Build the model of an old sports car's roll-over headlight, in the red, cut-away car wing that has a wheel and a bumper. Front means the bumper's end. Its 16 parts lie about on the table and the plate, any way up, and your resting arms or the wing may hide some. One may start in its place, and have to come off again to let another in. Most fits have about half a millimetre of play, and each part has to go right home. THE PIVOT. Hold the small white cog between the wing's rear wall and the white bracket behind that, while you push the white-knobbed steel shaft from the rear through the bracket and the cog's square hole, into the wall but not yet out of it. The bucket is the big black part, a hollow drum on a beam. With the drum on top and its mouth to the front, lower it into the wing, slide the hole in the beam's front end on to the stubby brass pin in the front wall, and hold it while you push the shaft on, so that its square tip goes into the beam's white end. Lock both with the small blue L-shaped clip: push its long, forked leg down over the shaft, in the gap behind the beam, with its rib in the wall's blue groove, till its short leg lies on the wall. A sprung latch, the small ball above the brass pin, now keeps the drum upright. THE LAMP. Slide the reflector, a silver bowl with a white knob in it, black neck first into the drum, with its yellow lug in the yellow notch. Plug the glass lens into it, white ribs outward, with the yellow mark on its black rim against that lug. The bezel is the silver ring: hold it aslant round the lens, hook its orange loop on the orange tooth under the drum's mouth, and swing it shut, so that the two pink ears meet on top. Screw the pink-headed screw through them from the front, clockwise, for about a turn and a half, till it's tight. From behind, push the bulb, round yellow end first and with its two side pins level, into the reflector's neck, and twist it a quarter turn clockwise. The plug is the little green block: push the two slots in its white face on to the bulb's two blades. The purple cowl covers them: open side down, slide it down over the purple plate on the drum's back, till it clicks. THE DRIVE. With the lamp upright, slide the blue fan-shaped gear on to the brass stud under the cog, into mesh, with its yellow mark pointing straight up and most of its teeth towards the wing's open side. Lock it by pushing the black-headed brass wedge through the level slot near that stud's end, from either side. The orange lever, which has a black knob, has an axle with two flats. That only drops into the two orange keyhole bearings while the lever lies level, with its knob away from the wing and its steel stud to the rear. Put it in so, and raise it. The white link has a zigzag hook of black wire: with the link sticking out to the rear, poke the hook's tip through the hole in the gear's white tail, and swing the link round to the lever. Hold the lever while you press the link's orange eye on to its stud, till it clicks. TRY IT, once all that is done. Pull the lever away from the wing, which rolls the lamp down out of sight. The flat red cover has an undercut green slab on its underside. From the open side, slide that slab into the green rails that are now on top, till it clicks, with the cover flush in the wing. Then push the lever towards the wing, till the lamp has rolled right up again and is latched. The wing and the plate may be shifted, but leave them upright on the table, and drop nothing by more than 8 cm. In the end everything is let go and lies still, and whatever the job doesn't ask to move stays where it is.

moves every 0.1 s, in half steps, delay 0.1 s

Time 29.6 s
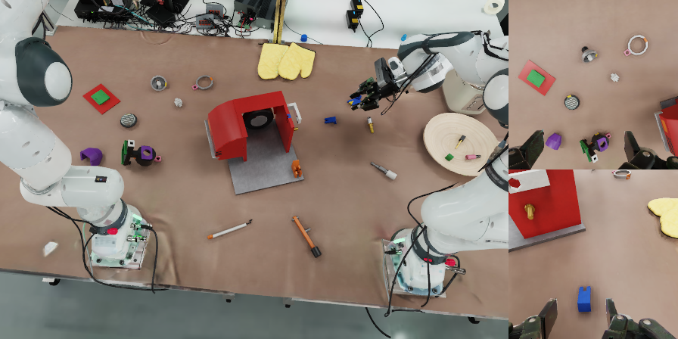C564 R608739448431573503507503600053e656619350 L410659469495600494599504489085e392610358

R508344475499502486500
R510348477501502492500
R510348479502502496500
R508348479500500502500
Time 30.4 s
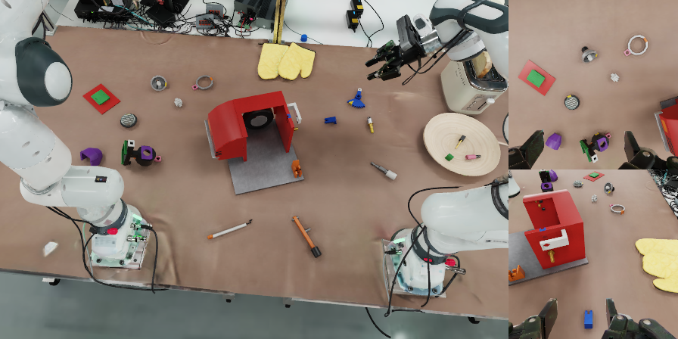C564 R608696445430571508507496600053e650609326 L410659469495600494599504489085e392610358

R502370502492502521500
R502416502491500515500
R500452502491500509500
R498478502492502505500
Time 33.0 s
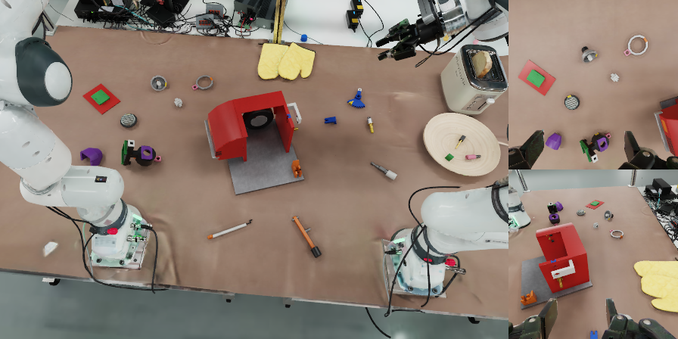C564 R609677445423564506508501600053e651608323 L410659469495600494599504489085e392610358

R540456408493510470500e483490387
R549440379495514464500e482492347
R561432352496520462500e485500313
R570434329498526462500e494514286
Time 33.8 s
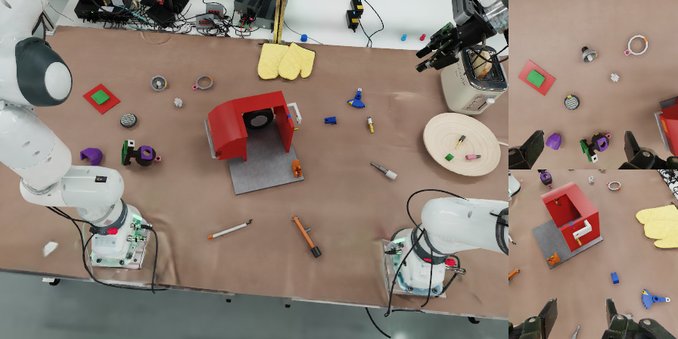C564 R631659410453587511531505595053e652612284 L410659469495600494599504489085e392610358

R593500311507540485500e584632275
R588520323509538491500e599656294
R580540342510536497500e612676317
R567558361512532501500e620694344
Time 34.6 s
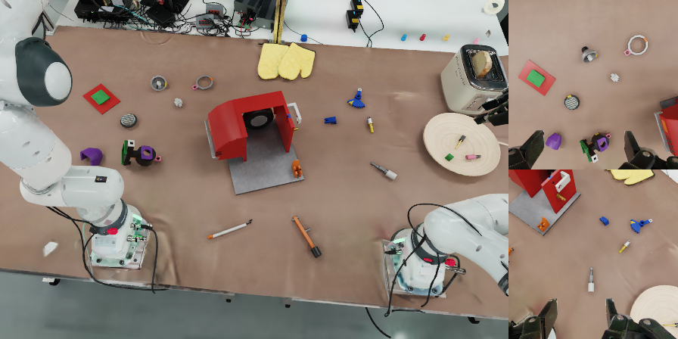C564 R661666371467591526565502576053e678649243 L410659469495600494599504489085e392610358

R495572464515512511500e596688471
R486562477515508509500e579668485
R479548486515504507500e562640494
R477534492513502505500e544610498
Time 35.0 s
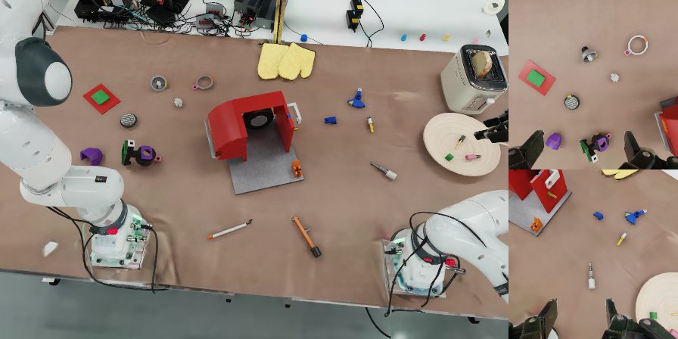C564 R664675367465589531570503571053e689667239 L410659469495600494599504489085e392610358

R476522496512498503500e526578500
R478514498510498501500
R480512498510498499500
R480510500508498497500
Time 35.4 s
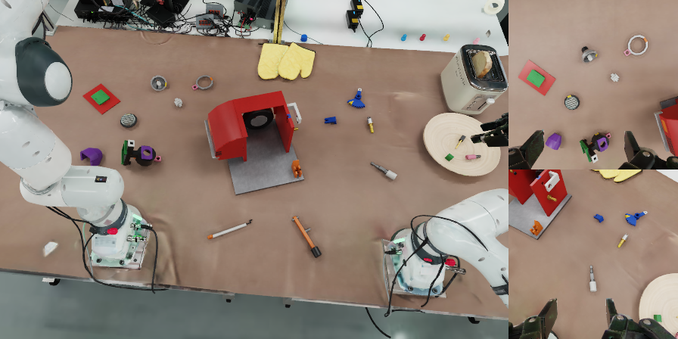C564 R663676366464588532571504570053e692674239 L410659469495600494599504489085e392610358

R482510500508498497500
R482510500510498497500
R482510500510498497500
R482510500510498497500
R480510500510496497500
R480510500510496497500
R482506500510498499500
R484502501510498499500
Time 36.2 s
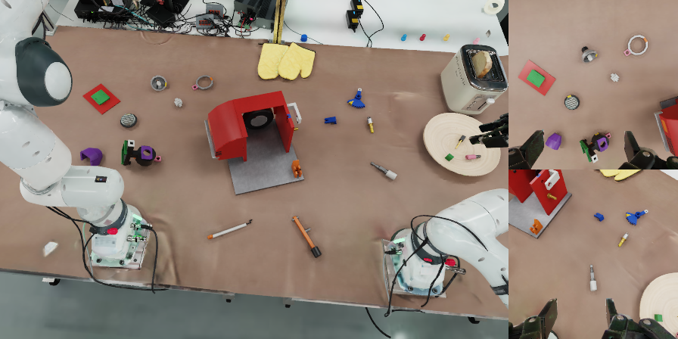C564 R663678366464588532571503571053e692675239 L410659469495600494599504489085e392610358

R486500501510498499500
R486500501510498499500
R486500503508498499500
R486500503508498499500
R486500503508498499500
R486500503508498499500
R486500503508498499500
R486500503508498499500
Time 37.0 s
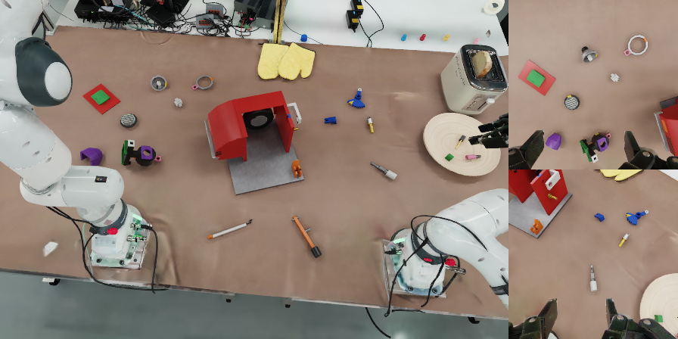C564 R662678366464588532570503571053e693676239 L410659469495600494599504489085e392610358

R488500503508500499500
R492500501506500499500
hold
hold
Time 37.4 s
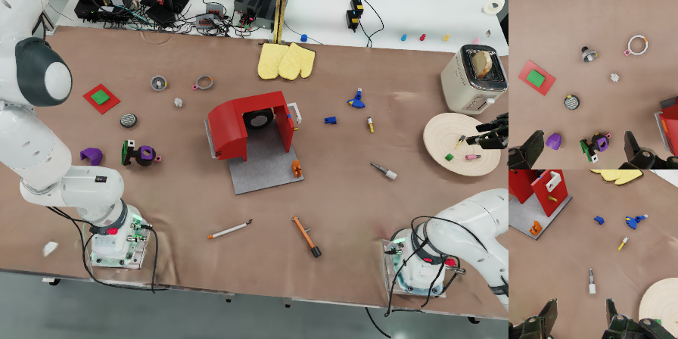C564 R661678366464587535570500572053e693679239 L410659469495600494599504489085e392610358

hold
hold
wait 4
R492496505497502506500
R481492508495504513500
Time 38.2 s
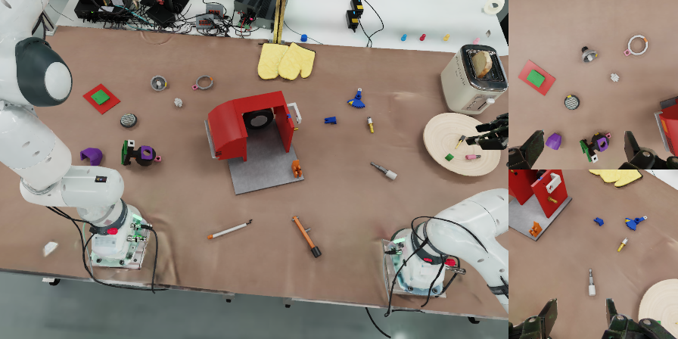C564 R661677366464586535570500571053e693679239 L410659469495600494599504489085e392610358

R461486512490508525500e465448489
R443482515487508535500e457434488
R435478518480510544500
R440480524474514549500
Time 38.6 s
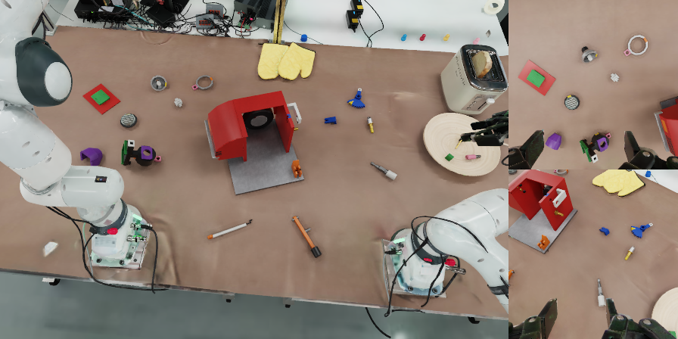C564 R653674367454581535572511569053e692677239 L410659469495600494599504489085e392610358

R444478527471516551500e452402498
R446474529471518551500e454402502
R453470531469518551500
R459470532468520549500
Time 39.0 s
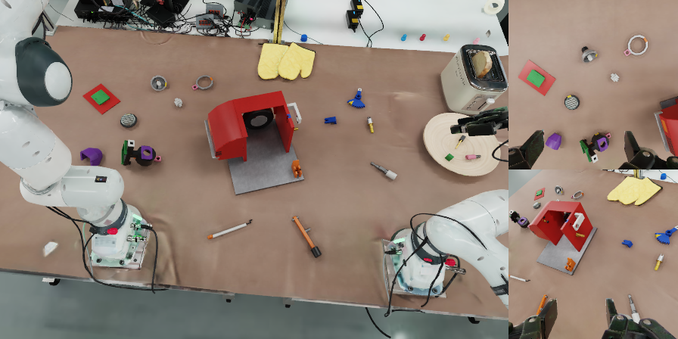C564 R644671369439573530571533563053e690671239 L410659469495600494599504489085e392610358

R463468534466520549500
R465466535466520549500e471422515
R469464535464520550500e473422517
R473464539464520548500
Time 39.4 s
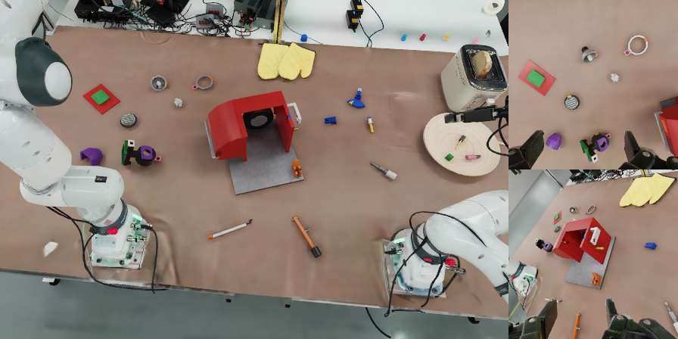C564 R636665372424559526563561548053e689664240 L410659469495600494599504489085e392610358

R482466542464522546500
R486466545464522546500
R492466545462522546500
R494468547462520546500
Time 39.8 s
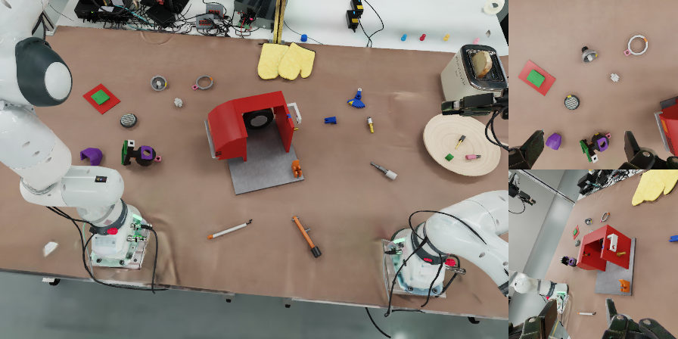C564 R632660376415546524552580530053e689658243 L410659469495600494599504489085e392610358

R498468548462520546500
R499468552462520544500
R503470554460520544500
R503470556460518544500
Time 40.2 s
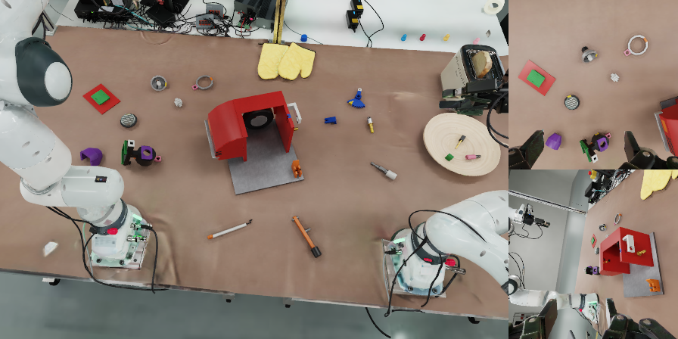C564 R630656380409534525538592513053e689655244 L410659469495600494599504489085e392610358

R507474558460518542500
R512476559458518542500e493440535
R516480563458520542500
R520482564458520540500
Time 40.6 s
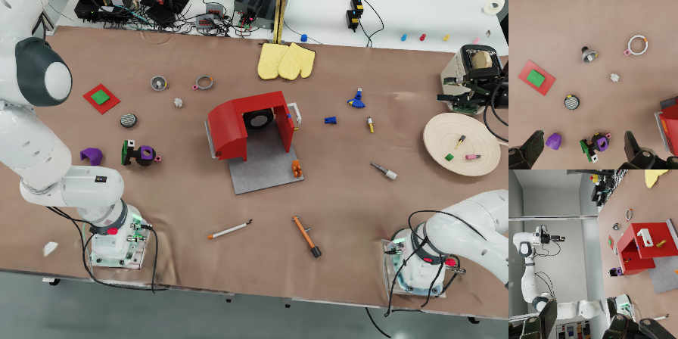C564 R629652386406519527517598489053e690650247 L410659469495600494599504489085e392610358

R524488566458520540500
R526490566457520538500
R528494568457520538500
R530496567457520538500
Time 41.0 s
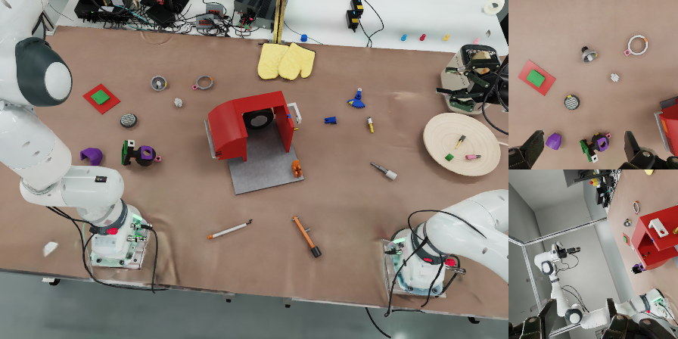C564 R631651392406509532498594467053e690646250 L410659469495600494599504489085e392610358

R535500569457520538500
R537502569457520538500
R539508569455520538500
R541512571455520538500
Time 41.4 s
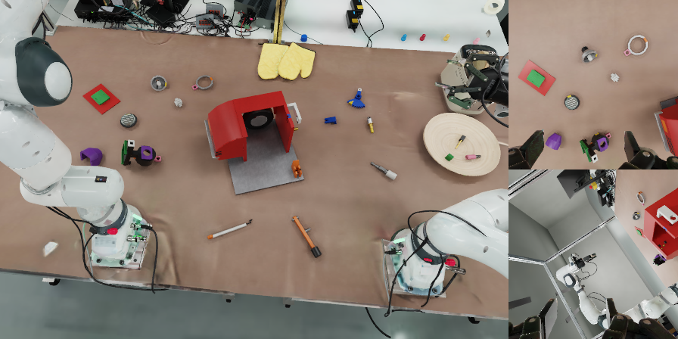C564 R633650398407500537481585451053e690643253 L410659469495600494599504489085e392610358

R543516570455520536500
R545520570455522536500e482446540
R546524568455522534500
R548530568455522534500
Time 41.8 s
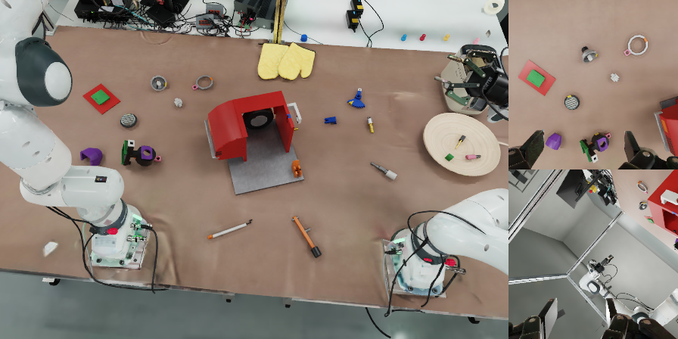C564 R636652406411492545461564434053e690639257 L410659469495600494599504489085e392610358

R552536565455522534500
R556538565455522534500
R556542563455522534500
R556544563455522534500
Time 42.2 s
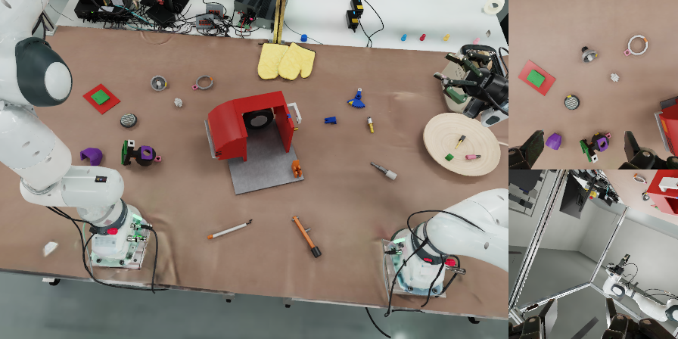C564 R639656411416490553449544426053e689635260 L410659469495600494599504489085e392610358

R554546559457522532500
R551544553462520528500
R549540548468518523500
R542528538479514516500
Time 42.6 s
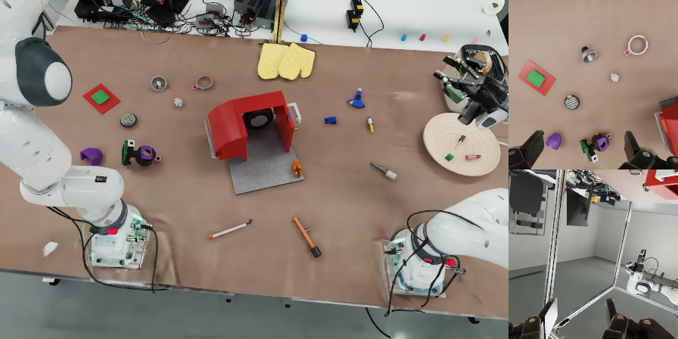C564 R644663417422489561438517423053e689632263 L410659469495600494599504489085e392610358

R539524535483514514500
R539522533485514511500
R539522533483514512500
R539522533485514511500
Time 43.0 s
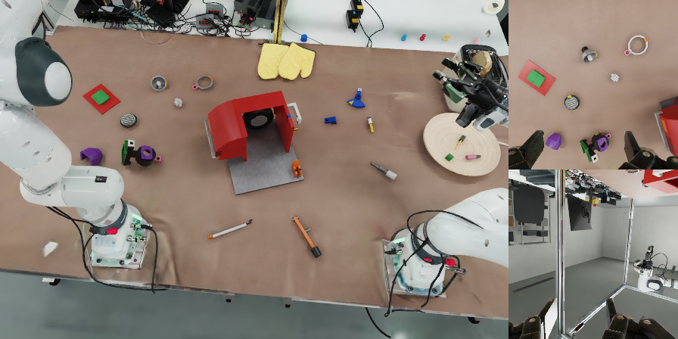C564 R645665418424490564435507424053e689631265 L410659469495600494599504489085e392610358

R539524531485514511500
R539524531485514511500
R537522529487512509500
R533516527490512505500
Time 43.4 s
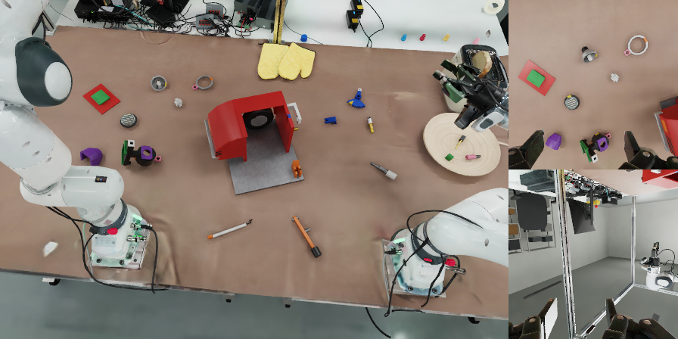C564 R646667419425490566434500425053e689630265 L410659469495600494599504489085e392610358

R530512525494510503500
R530508523496510500500
R530508523498510500500
R530508523498510500500
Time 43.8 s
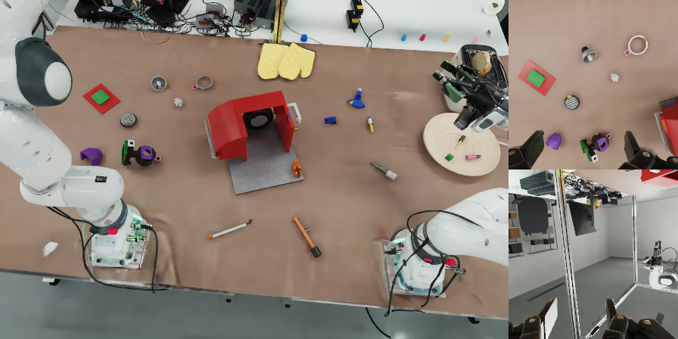C564 R647668420426491567433497426053e688629266 L410659469495600494599504489085e392610358

R530508523498510500500
R530506523498510500500
R528506523498510500500
R528506523498510500500
R528506521498510500500
R528508521498510500500
R528506521498510500500
R528506521498508500500
R537524529485514509500
R546542536474518519500
R554560541462522526500
R556572541457522530500
R558578539455524530500
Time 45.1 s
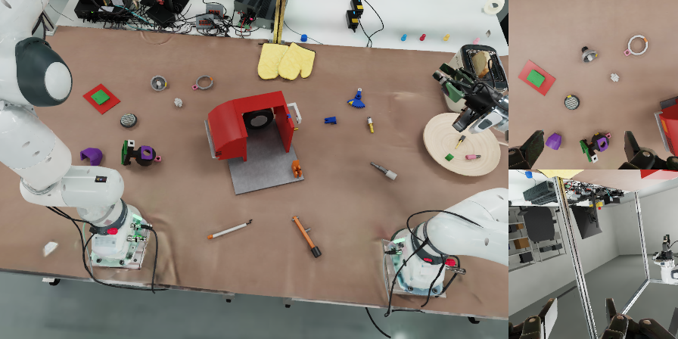C564 R650673422431493572431478431053e688628268 L410659469495600494599504489085e392610358

R560580537455524530500
R559580533455526530500
R559582529455526530500
R559584525455526530500
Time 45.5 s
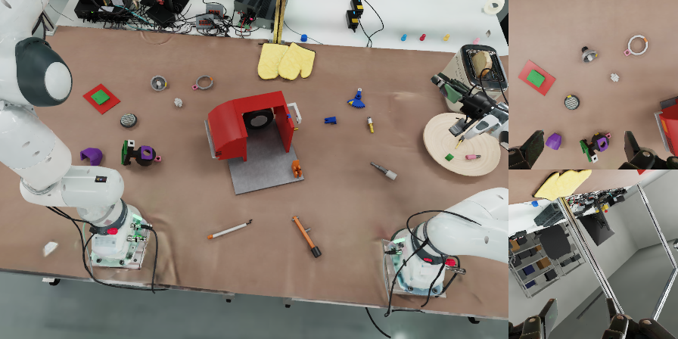C564 R654683425438499578431453445053e687625271 L410659469495600494599504489085e392610358

R558584521457526530500
R558586517457526530500
R556588515455526530500
R555590509455526530500
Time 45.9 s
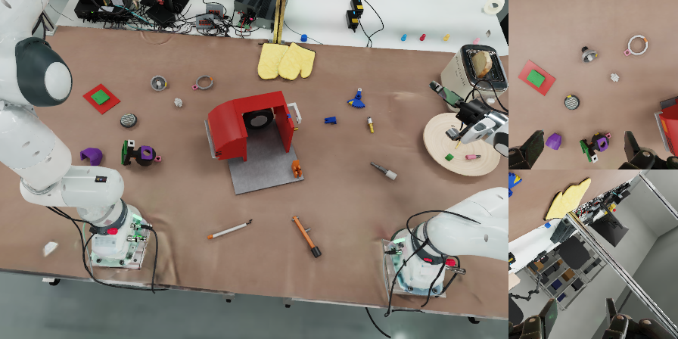C564 R657694425444507583437431464053e686623275 L410659469495600494599504489085e392610358

R555590507454528528500
R554592501454528528500
R554592497454528528500
R551592491456528528500
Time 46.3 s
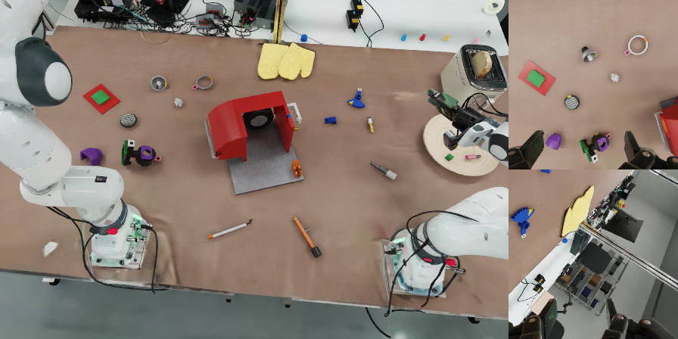C564 R660704424449517585445418484053e686621278 L410659469495600494599504489085e392610358

R551592489456530528500
R549592483456530526500e492480543
R546590480454530526500e492482541
R546588476456530526500
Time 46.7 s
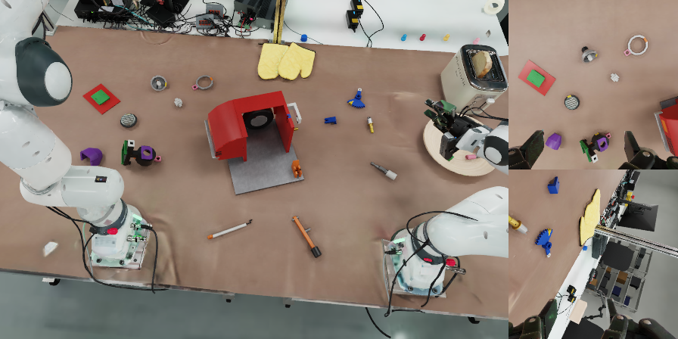C564 R663716421455528585459409508053e685619281 L410659469495600494599504489085e392610358

R544586474456530526500
R543586468456532526500
R541586464456532526500
R538584460456532526500
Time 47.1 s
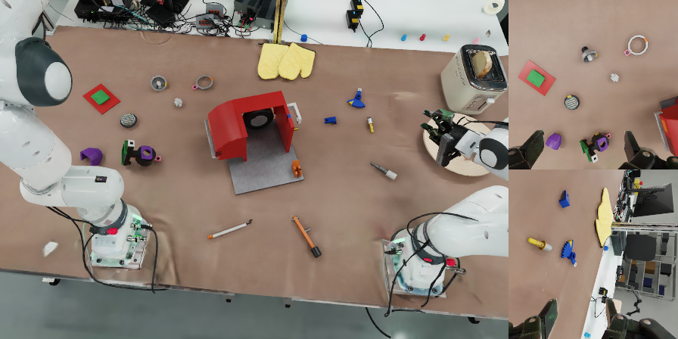C564 R664727416459540582475408532053e686619284 L410659469495600494599504489085e392610358

R536584456454532524500
R536580452454534524500e497488532
R534578451456534524500e503492530
R529574447456534524500
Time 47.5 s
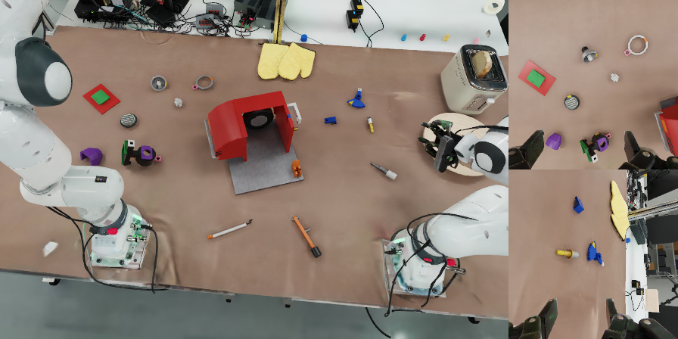C564 R665739408463553576496417556053e686618286 L410659469495600494599504489085e392610358

R527570445458534524500
R525564441458534524500
R522562438458534524500
R518558436458534524500
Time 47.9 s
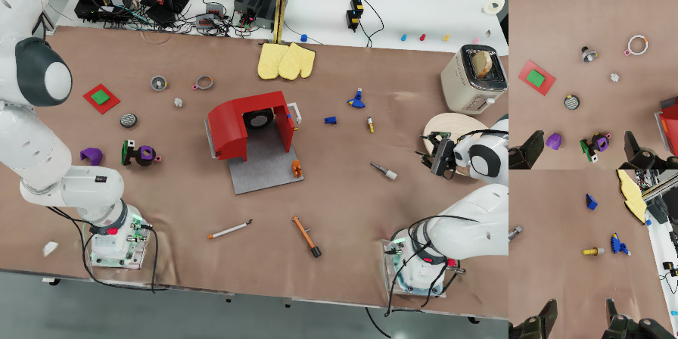C564 R666748399466564569516432571053e688619287 L410659469495600494599504489085e392610358

R516554434458534522500e541528490
R512548433458534522500e569552469
R504542433460532524500
R494530438464534527500
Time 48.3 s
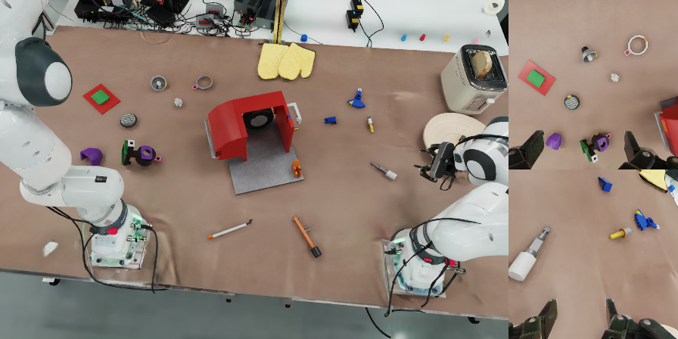C564 R667756389469575558532451581053e693621288 L410659469495600494599504489085e392610358

R484522437469536529500e619624437
R474516438469536531500e588600452
R477510446473534531500
R497506464480526518500
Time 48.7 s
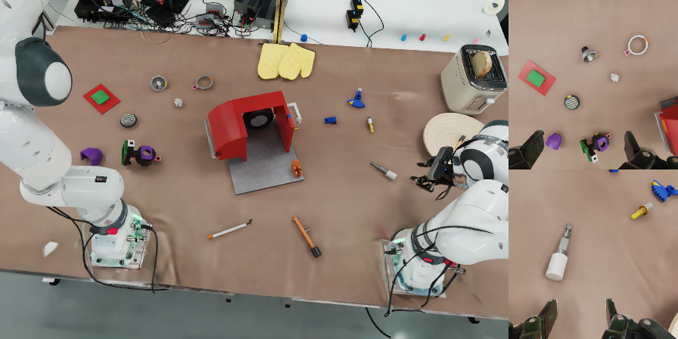C564 R663761377467582546552475581053e707634283 L410659469495600494599504489085e392610358

R505504469481522514500e496494504
R507504471481520512500e486476517
R513506471481520508500
R526512474480518504500
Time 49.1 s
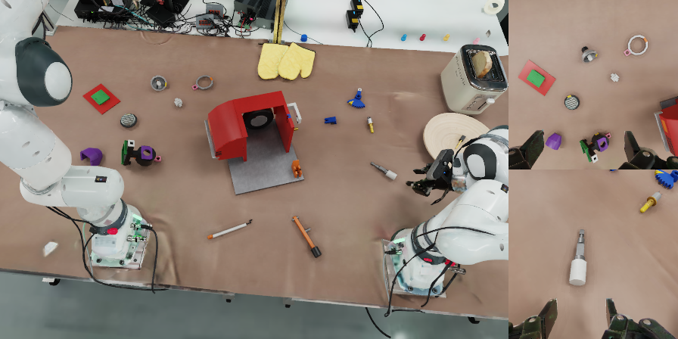C564 R659761372463583543561487578053e709638281 L410659469495600494599504489085e392610358

R530514479484514499500
R528514479486512497500
R526512481486512497500e471454537
R526512479484512497500e469450539
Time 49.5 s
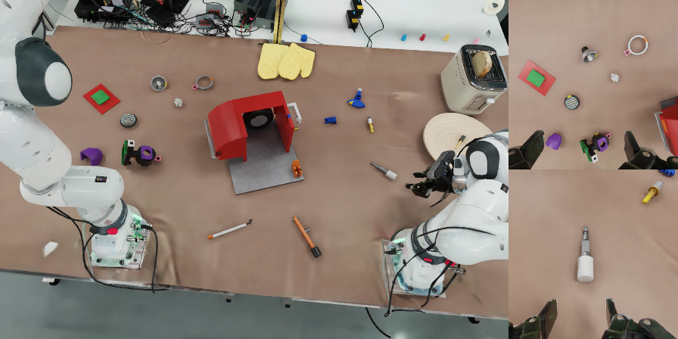C564 R658762370462583540565494575053e709637281 L410659469495600494599504489085e392610358

R530514479484512497500
R535514485487512495500
R535512491491508493500e473458533
R532510495493506493500e475462528
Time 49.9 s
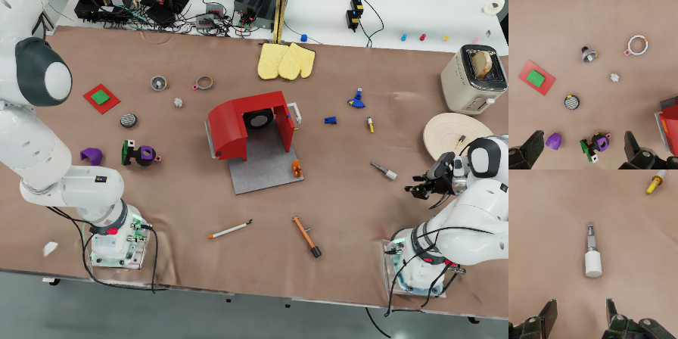C564 R657762367461585536568501573053e709635284 L410659469495600494599504489085e392610358

R534510499495504492500
R534510503497504492500
R532508503497504492500
R532506503497504492500
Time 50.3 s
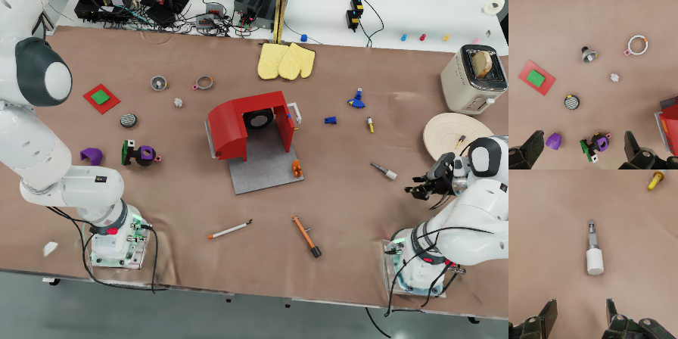C564 R657763366460585535569502573053e708635285 L410659469495600494599504489085e392610358

R532506503499504492500
R532506503499504492500
R532506501497504492500
R532506501497504492500
R532506501497504492500
R532506501497504492500
R532506501497504492500
R530508501499504492500
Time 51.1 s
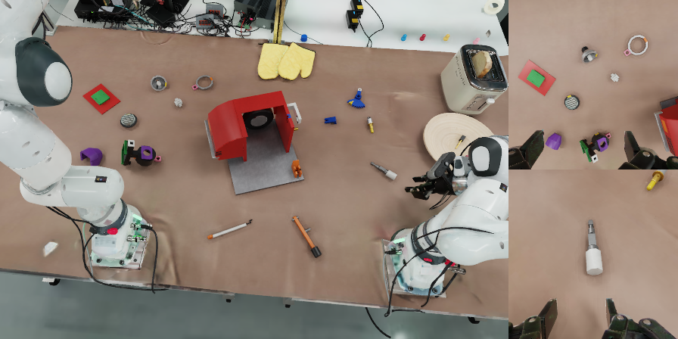C564 R658762366461585535569502572053e708634285 L410659469495600494599504489085e392610358

R524508500499502492500
R514506499
R506504499
hold
